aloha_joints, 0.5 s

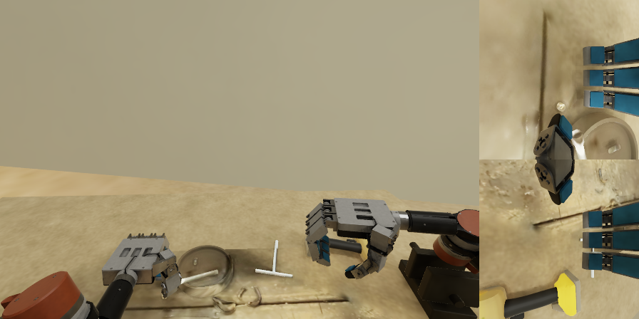R joints 158 -72 46 56 -60 56 -69, 536 -235 119, 0 0 -100, -75 -66 0, 30, tips -99 -65 136, -97 -108 134, -71 -124 130, -45 -139 126. L joints -149 -85 -17 108 23 -100 112, 561 198 31, -2 1 -100, 81 58 -2, 30, tips -100 67 135, -96 110 133, -68 123 129, -40 134 122. Torso joints 515. Base. Camera 113 0 547, 94 0 -35, 0 -100 0
[-2.593, -1.477, -0.300, 1.885, 0.407, -1.742, 1.962, 0.21, -0.100, 0.067, 0.135, -0.096, 0.110, 0.133, -0.068, 0.123, 0.129, -0.040, 0.134, 0.122, 2.762, -1.257, 0.809, 0.970, -1.047, 0.974, -1.213, 0.21, -0.099, -0.065, 0.136, -0.097, -0.108, 0.134, -0.071, -0.124, 0.130, -0.045, -0.139, 0.126, 0.515, 0.000, 0.000, 0.000]

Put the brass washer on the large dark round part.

[-2.592, -1.490, -0.289, 1.867, 0.410, -1.762, 1.939, 0.23, -0.100, 0.067, 0.135, -0.096, 0.110, 0.132, -0.068, 0.123, 0.129, -0.040, 0.134, 0.121, 2.762, -1.257, 0.809, 0.970, -1.047, 0.974, -1.213, 0.22, -0.099, -0.065, 0.136, -0.097, -0.108, 0.133, -0.071, -0.123, 0.130, -0.044, -0.138, 0.126, 0.515, 0.000, 0.000, 0.000]
